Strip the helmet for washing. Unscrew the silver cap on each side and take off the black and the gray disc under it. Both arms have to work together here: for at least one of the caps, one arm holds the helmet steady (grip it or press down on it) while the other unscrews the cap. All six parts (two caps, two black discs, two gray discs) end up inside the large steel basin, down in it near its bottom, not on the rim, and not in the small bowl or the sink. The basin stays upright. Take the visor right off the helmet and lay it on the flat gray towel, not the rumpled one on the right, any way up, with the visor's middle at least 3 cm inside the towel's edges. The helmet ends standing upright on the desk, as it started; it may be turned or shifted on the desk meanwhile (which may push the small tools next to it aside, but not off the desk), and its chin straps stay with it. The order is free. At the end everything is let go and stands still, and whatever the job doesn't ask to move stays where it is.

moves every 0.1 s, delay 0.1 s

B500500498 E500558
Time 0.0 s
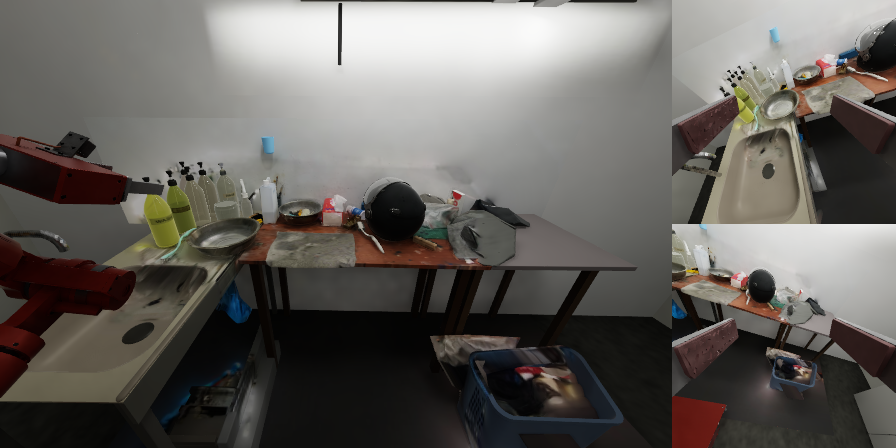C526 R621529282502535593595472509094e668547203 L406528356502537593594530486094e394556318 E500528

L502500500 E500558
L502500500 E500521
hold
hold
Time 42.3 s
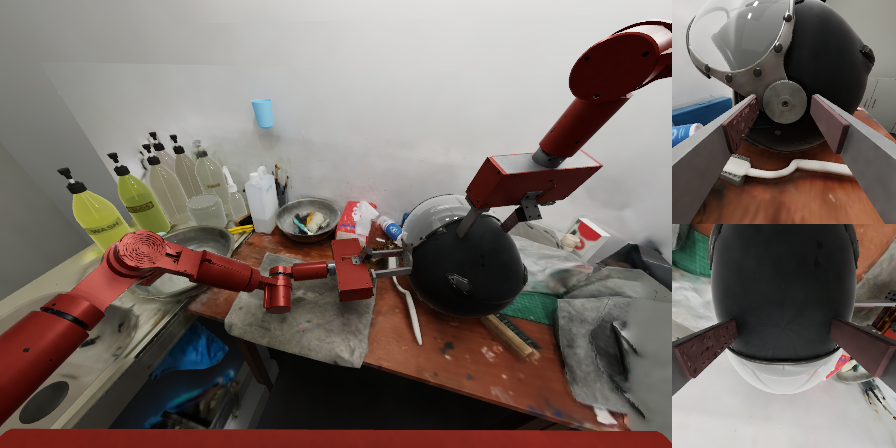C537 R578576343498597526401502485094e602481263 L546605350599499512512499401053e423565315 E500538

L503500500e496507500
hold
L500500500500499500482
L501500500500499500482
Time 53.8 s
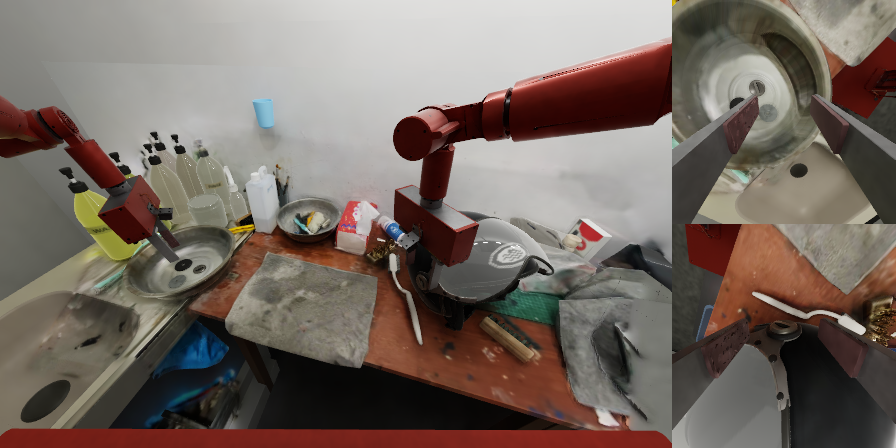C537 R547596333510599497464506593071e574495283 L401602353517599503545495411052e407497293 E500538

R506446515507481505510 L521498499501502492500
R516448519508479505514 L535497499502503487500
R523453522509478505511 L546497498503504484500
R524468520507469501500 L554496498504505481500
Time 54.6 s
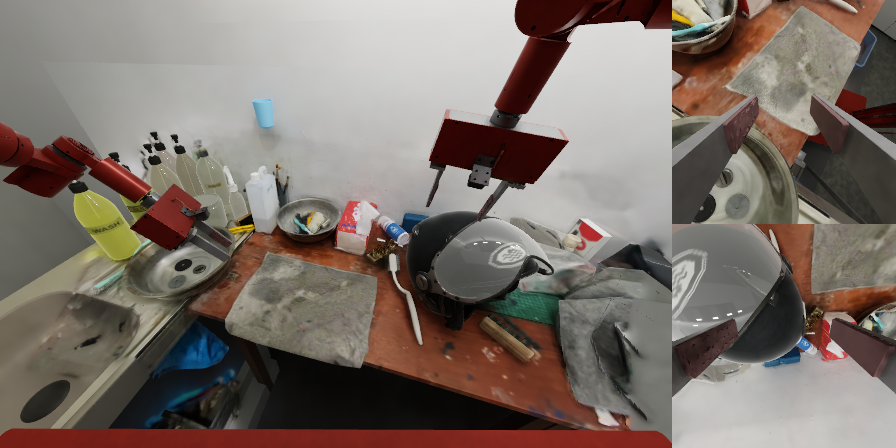C537 R563565348496598518404491528094e601489278 L439598351560580506529485405052e394498292 E500538

R533496520506458496500e530506502 L559496496504506477500e483523517
R526501516505466497500 L560497495504504478500
R519507511504473497500 L560498495504503478500
R511514506502486498500 L559499494504501481500
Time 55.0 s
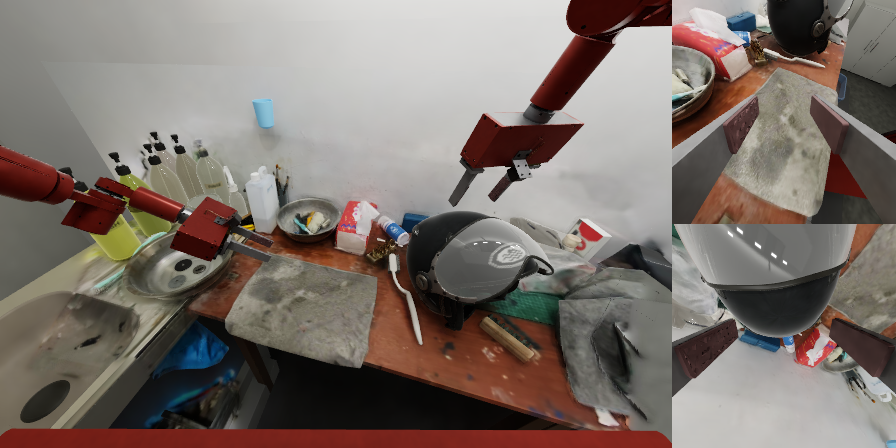C537 R575565356490597522405497470094e613491279 L465596349584554505515485402052e387508298 E500538

R504521503 L558501493504498484500
R501517501 L559502493505497483500
R500510500 L559503491505498482500
R500505500 L557505488505498482500
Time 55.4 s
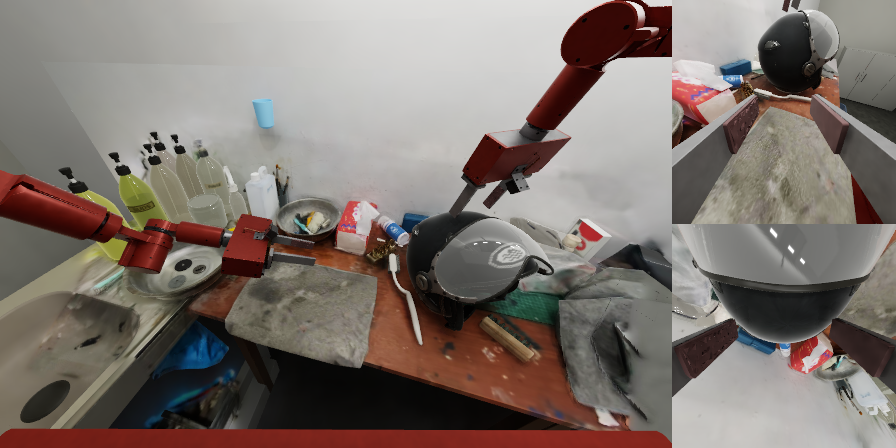C537 R577572357490597522407499463094e617494280 L491595346595528510513490401052e385524307 E500538

L558505485505498481500
L556509482499493486500
L555510479493488492500
L552511474490486494500
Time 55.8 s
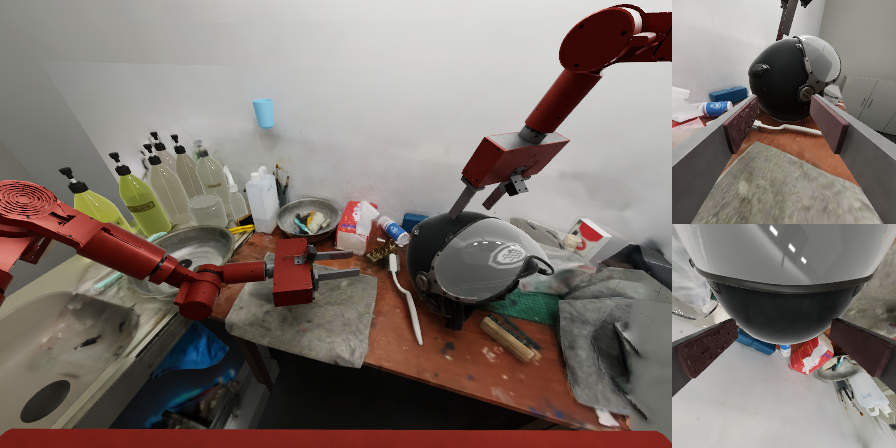C537 R577572357490597522407499463094e617494281 L515598340598506520520491403052e396545315 E500538

L551512470490485494500
L546512475491488495500e554529498
L541510481493491496500e543530494
L531506493496495498500
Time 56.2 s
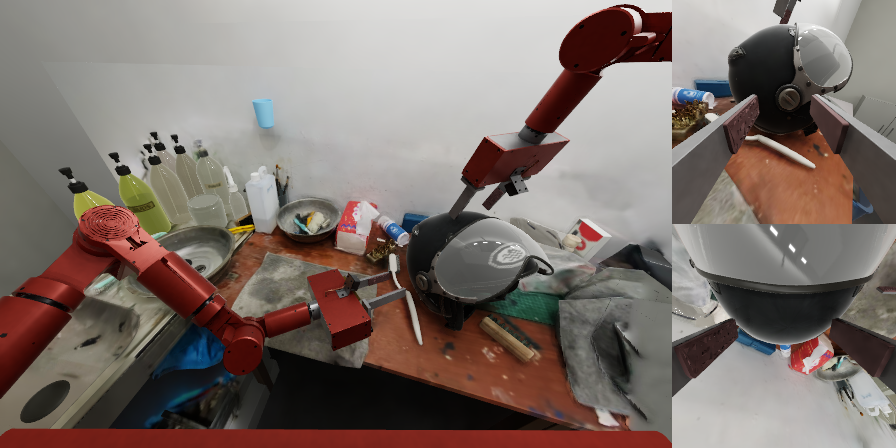C537 R577572357490597522407499463094e617494281 L536602330593502538537476410052e418555316 E500538

L525505501
L516503505
L510501504e498514500
L505501501e494513501
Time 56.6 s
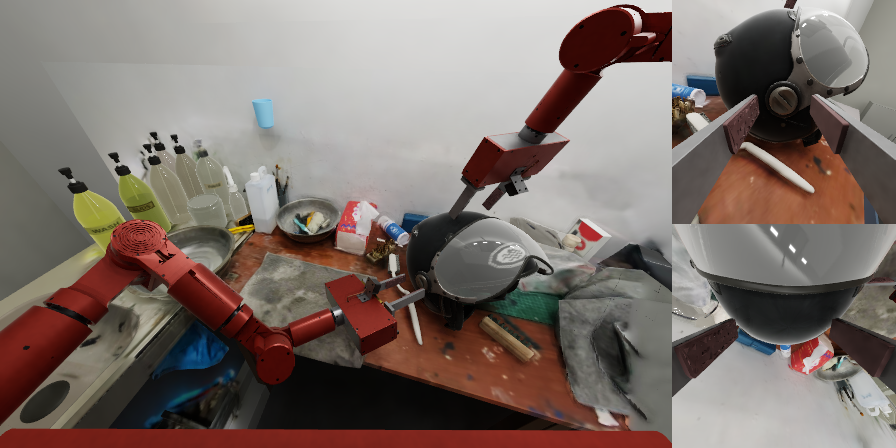C537 R577572357490597522407499463094e617494281 L545604330591501541540474412052e426559314 E500538

hold
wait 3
R500501500
R500503500
R500505500
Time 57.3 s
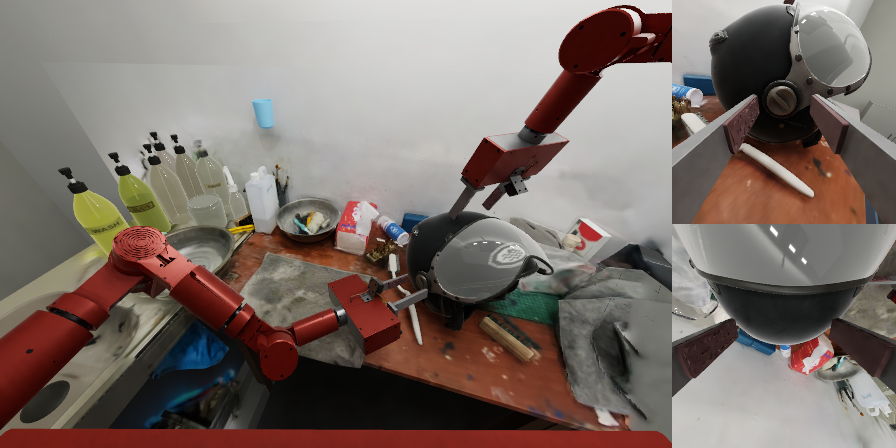C537 R577573357490597522407499463094e617494281 L546604330591501541540474412052e425562314 E500538

R500505500
R500505500
R500503500
R500502500
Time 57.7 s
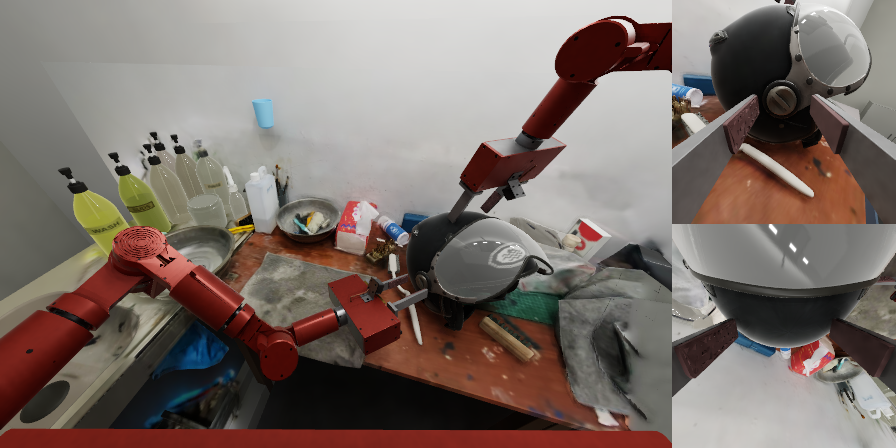C537 R577575357489597522407499463094e617494281 L546604330591501541540474412052e425562314 E500538

R500503500
R500502500
hold
R501502500
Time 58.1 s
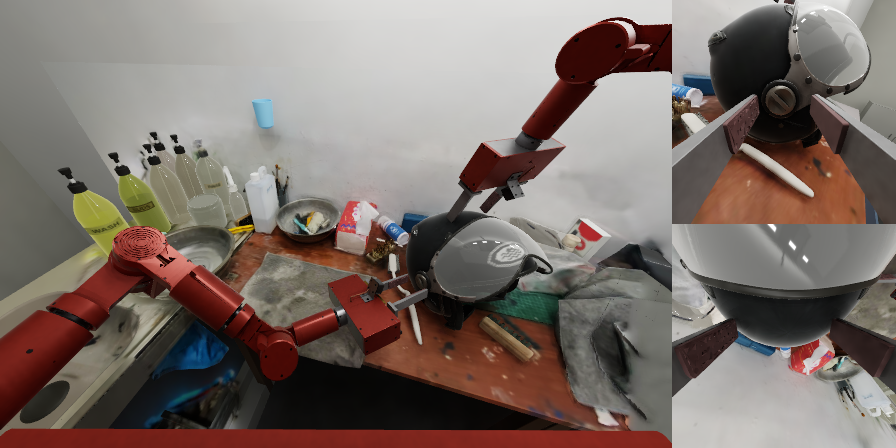C537 R576575357489597523407498463094e618494281 L546604330591501541540474412052e425562314 E500538

R501502500
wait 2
L501501503500502499489
L501502506500503499489
R500501499 L502501505500502500495
L505500503
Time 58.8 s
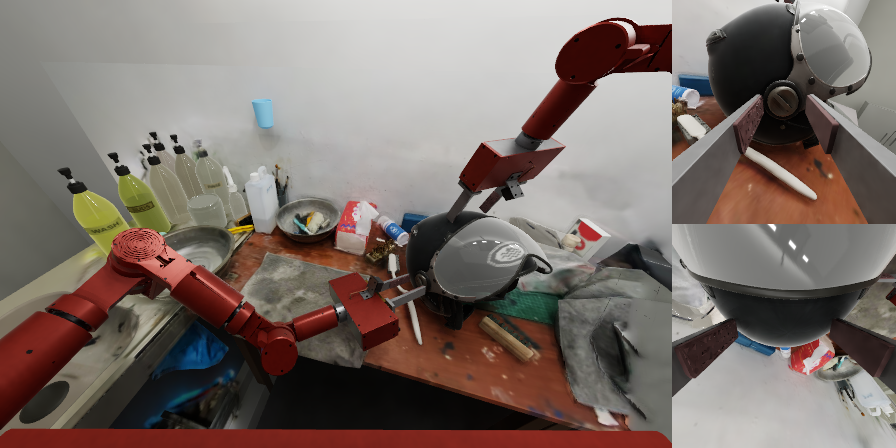C537 R576575357489597523407498463094e618494281 L547604332592500538537473411042e424564314 E500538

L505500502e497509500
L505500502e496511500
R501501500 L504501502
L503500501
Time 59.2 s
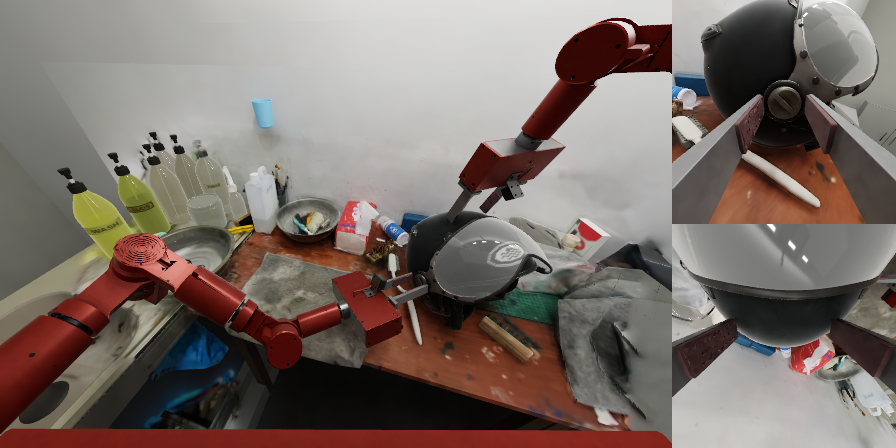C537 R576575357489597523407498464094e618494281 L548605333592501538537473411041e423566314 E500538

hold
L501500500
L501500500500500500480e495509500
L501500500500500500480e493510500
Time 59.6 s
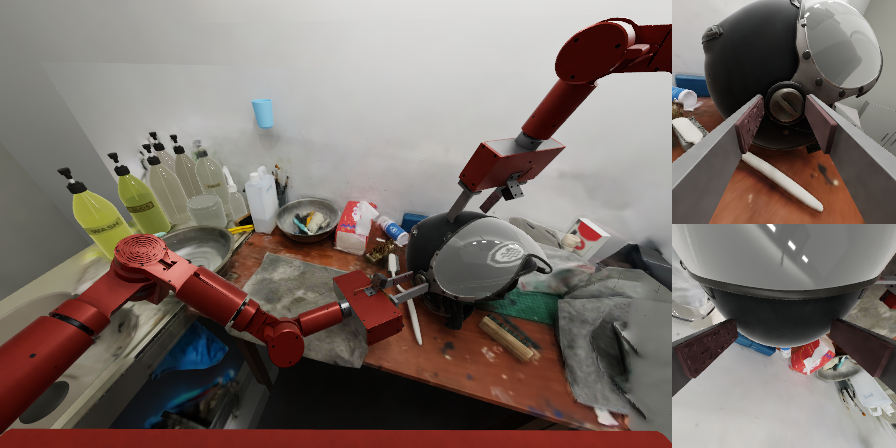C537 R576575357489597523407498464094e618494281 L549605333592501538537473411038e423567314 E500538

L500500500500500500487
L500500500500500500487
L500500500500500500487
R501502499
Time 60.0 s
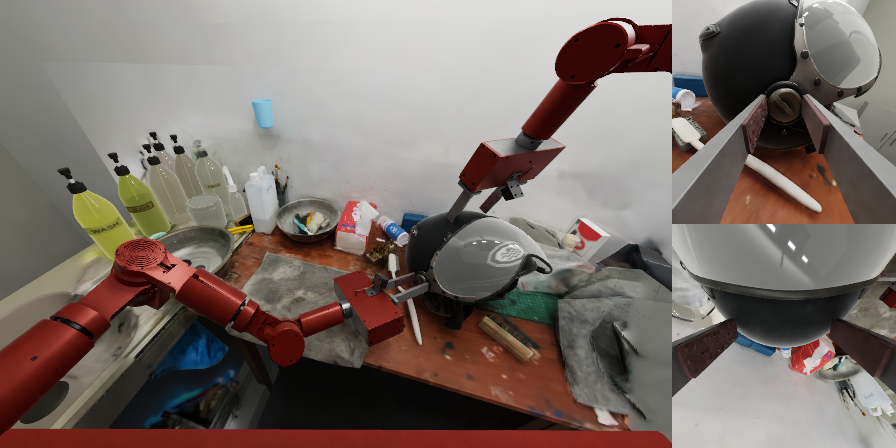C537 R576575357489597523407498464094e618494281 L549605333592500538537473411034e422569314 E500538

R501502499
hold
R501501500
R501500500
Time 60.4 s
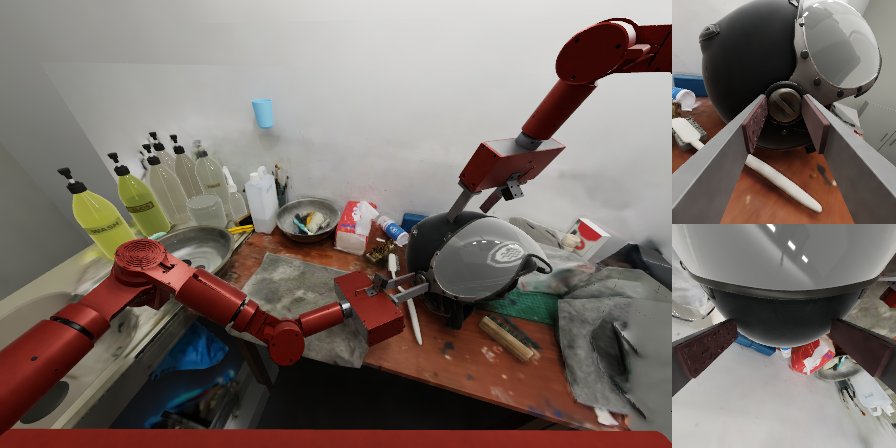C537 R576575357489597523407498464094e618494281 L549605333592500538537473411034e422569314 E500538

L500500500487500495490
R501501499 L500500500474500490490
R501502499 L499500501462499484490
R500502500 L499500501453499480490
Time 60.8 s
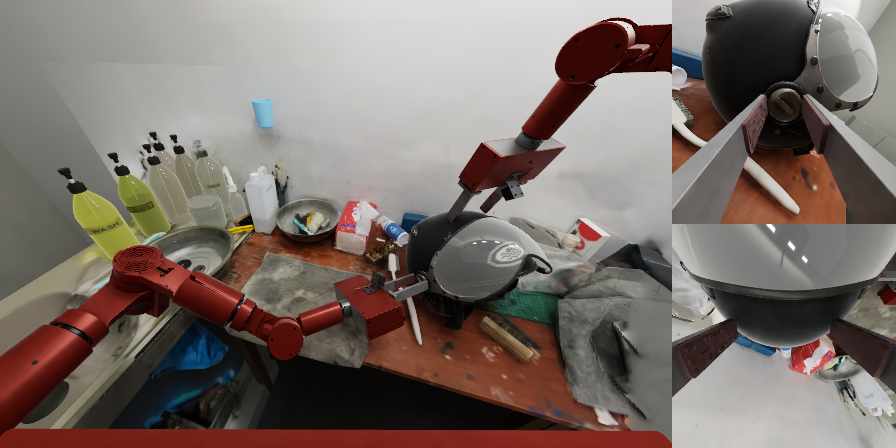C537 R576575357489597523407498464094e618494281 L549605333593501538532446422034e419574313 E500538

L500501500450499479490
L499501500450499480490
L498501499450500480490
R501501499 L498500500451500479490
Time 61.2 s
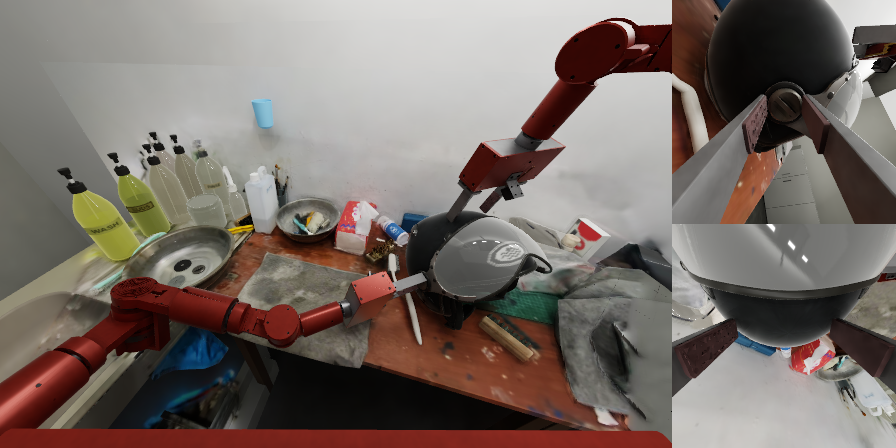C537 R576575358489597523407498464094e618494281 L549605334592501538508401485034e413589309 E500538

L497500499456499481490
L497501498461499484490e496514492
L496501499474500490490e496502499
L496500499486500494490
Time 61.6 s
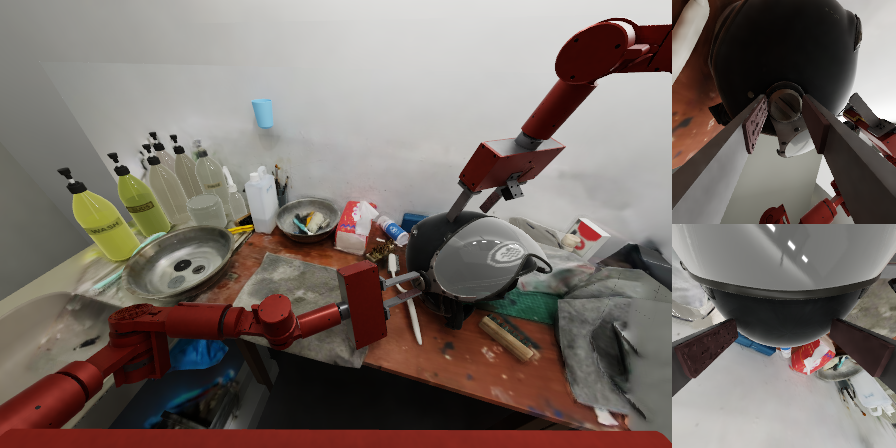C537 R576575357489597523407498464094e618494281 L548605333592501538482413546034e410599304 E500538

L498499499493500497490
Le500496502
hold
hold
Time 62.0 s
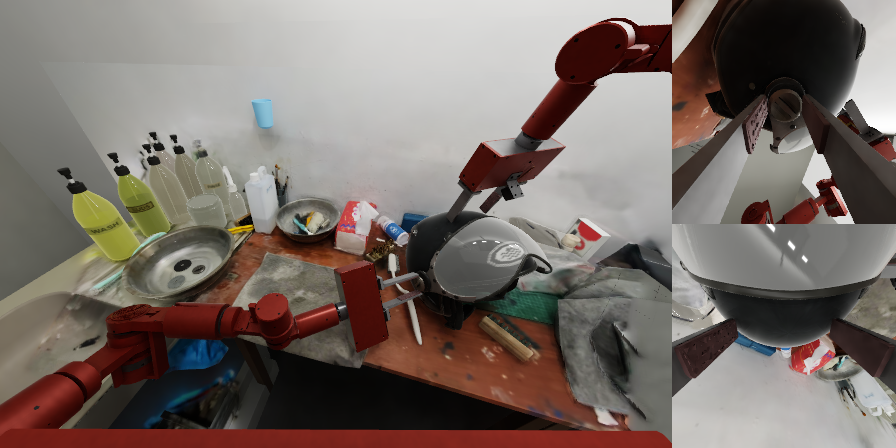C537 R576575357489597523407498464094e618494281 L547605332593501537479418554034e409599304 E500538

hold
hold
L498500499507500503490
L496500498515500506490
L493499498525500510490
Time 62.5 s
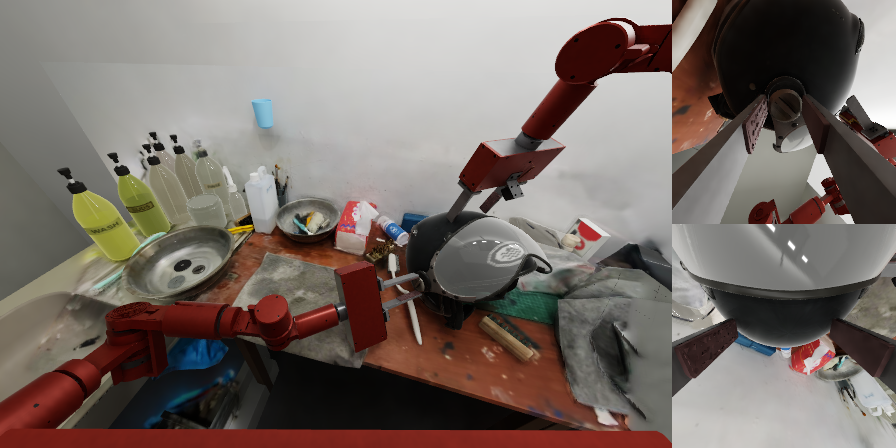C537 R576575357489597523407498464094e618494281 L547605332593501537482414547034e409597306 E500538

L490498497533500514490e497469516
L488497497539500516490e498461518
L486496498543500518490
L484496500544501518490
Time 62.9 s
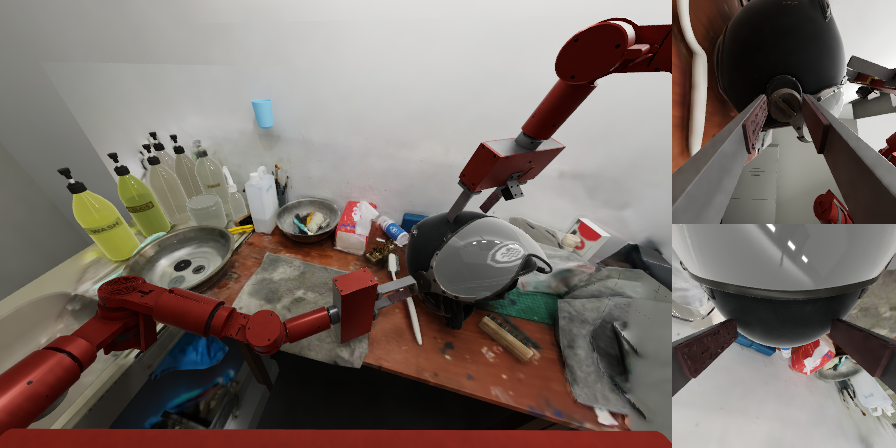C537 R576575357489597523407498464094e618494281 L542605330593501538503400496034e407586311 E500538

L482496503544501518490
L473493509543504515490
L464491515542508513490
L457490521543508513490
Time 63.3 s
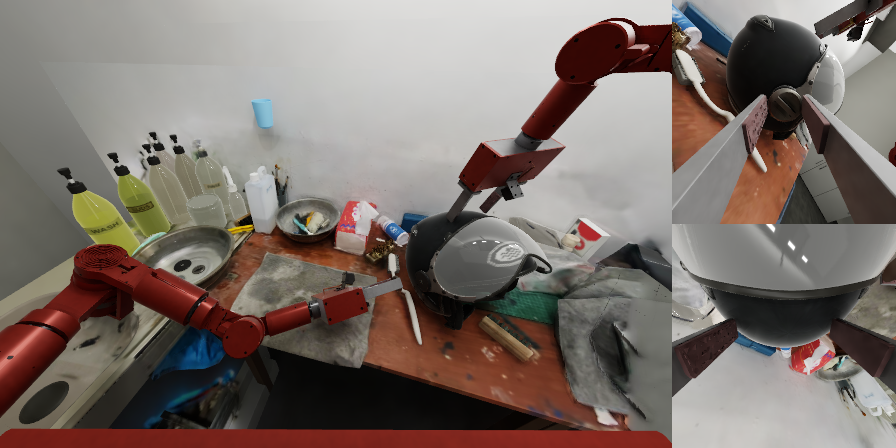C537 R576575357489597523407498464094e618494281 L532602332594499533523428434034e401572315 E500538

L455490522543508513490
L450491522539509515490
L446492520535509517490
L442493518525509521490
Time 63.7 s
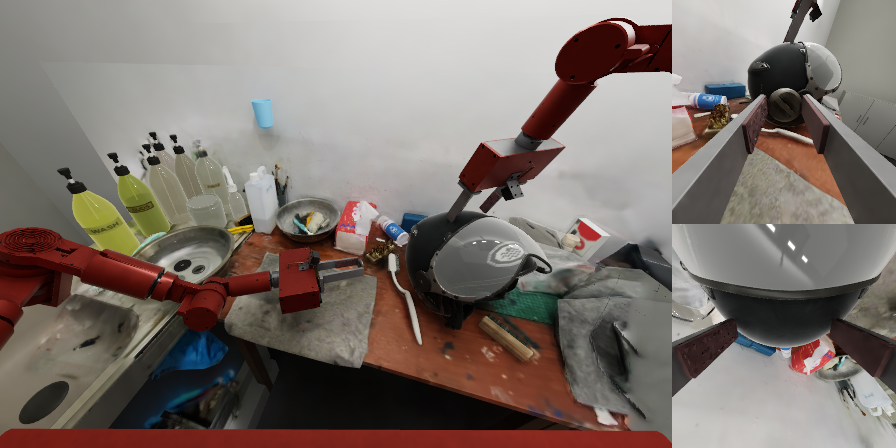C537 R576575357489597523407498464094e618494281 L512598341598503520520485403034e382559313 E500538

L439494515516508525490
L438493514514506524490
L438495512514506523490e490434475
L438497510511506522490
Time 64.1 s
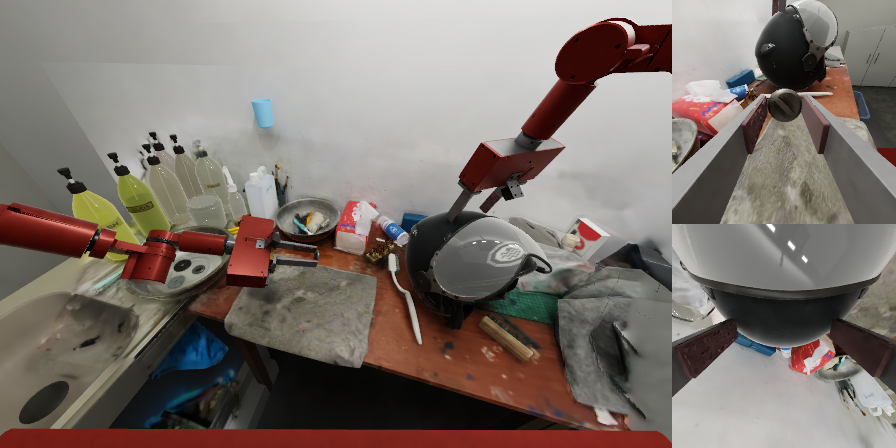C537 R576575357489597523407498464094e618494281 L486598346593534513508515401034e370533305 E500538

L437499509509505521490
L437499508502501521490
L438500508496497521490
L438501507495496521490
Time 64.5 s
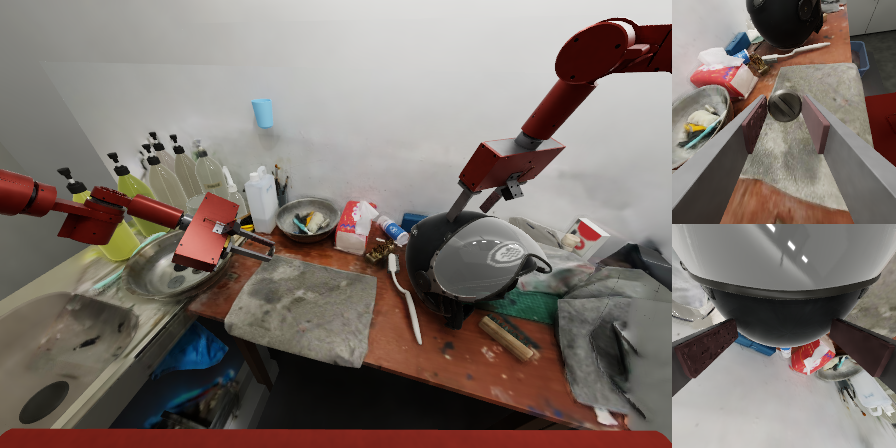C537 R576575357489597523407498464094e618494281 L458598350579561512499521402034e373511295 E500538

L436503506494496521490
L437504506494496520490
L437504506494496520490
L439511505494496520490
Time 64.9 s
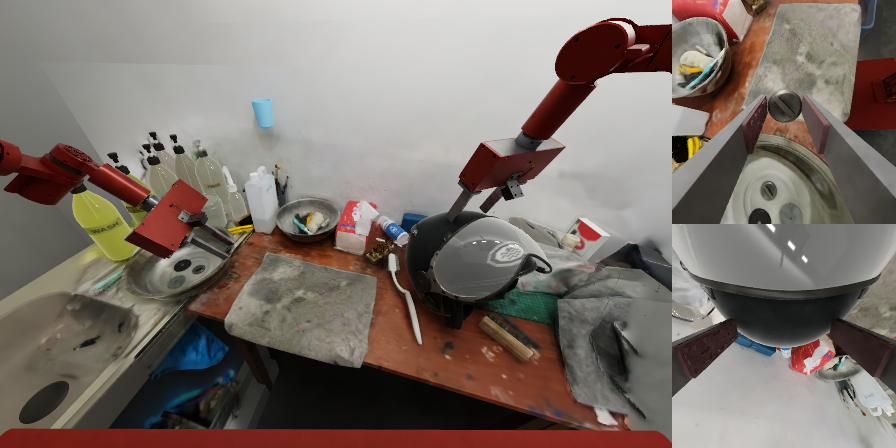C537 R576575357489597523407498464094e618494281 L431600353555583510500512401034e384500291 E500538

L440518506494496521490
L450532506496497512490e509515518
L459543505499499503490e486526520
R501502499 L469544504
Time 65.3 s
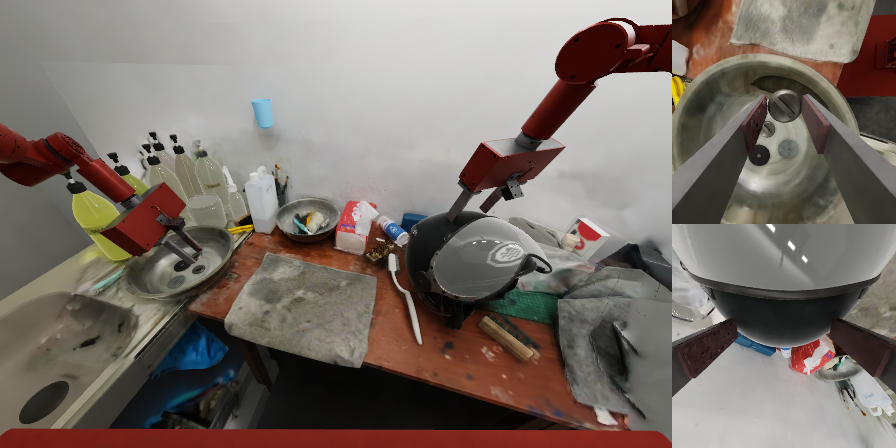C537 R576575357489597523407498464094e618494281 L408610356535593506502506400034e390502295 E500538

R501502499 L479541504
L485532503
L489525502
R501501500 L493517501
